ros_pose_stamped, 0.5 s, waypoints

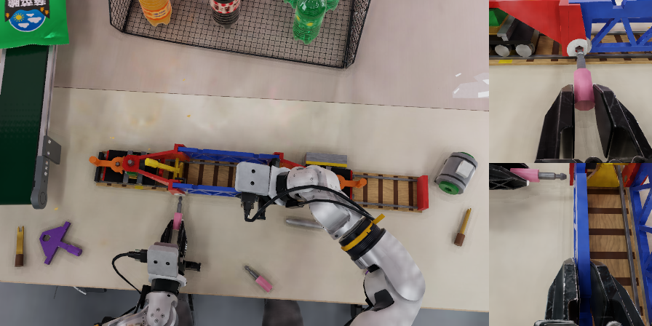R 296 -16 60, 3 69 -72, 100 -5 -1, 8. L 234 102 32, 95 -5 -29, -5 -100 -1, 14. Camera 139 -29 850, 26 1 -97, 3 -100 0
right_pose: {position: {x: 0.2964, y: -0.0156, z: 0.0603}, orientation: {x: -0.673, y: -0.637, z: -0.269, w: 0.261}}
right_gripper: {position: 0.0080}
left_pose: {position: {x: 0.2336, y: 0.1020, z: 0.0319}, orientation: {x: 0.804, y: -0.024, z: 0.594, w: 0.014}}
left_gripper: {position: 0.0137}

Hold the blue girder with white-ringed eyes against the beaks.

right_pose: {position: {x: 0.2965, y: -0.0155, z: 0.0601}, orientation: {x: -0.673, y: -0.637, z: -0.270, w: 0.261}}
right_gripper: {position: 0.0000}
left_pose: {position: {x: 0.2425, y: 0.1023, z: 0.0322}, orientation: {x: 0.804, y: -0.023, z: 0.594, w: 0.013}}
left_gripper: {position: 0.0000}
